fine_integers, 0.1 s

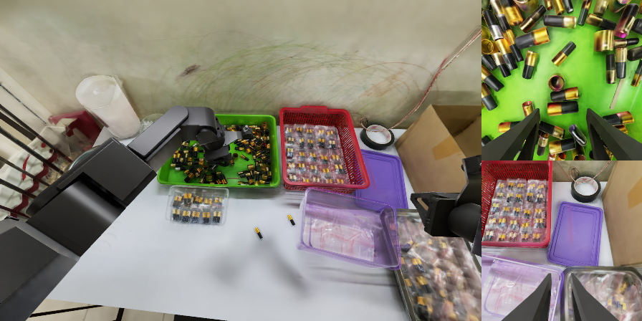R 371 -342 177, 66 -2 -75, -3 -100 0, 20. L 560 77 26, 5 -22 -98, -99 -17 -1, 50. Base. Camera 217 23 593, 50 1 -86, 0 -100 0
37071,-34224,17724,29247,-455,11135,2026,56009,7707,2579,22859,-19332,2672,5026,0,0,0

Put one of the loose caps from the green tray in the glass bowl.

37074,-34227,17718,29253,-482,11121,2148,56033,7808,2193,22866,-19332,2653,4998,-9,0,0
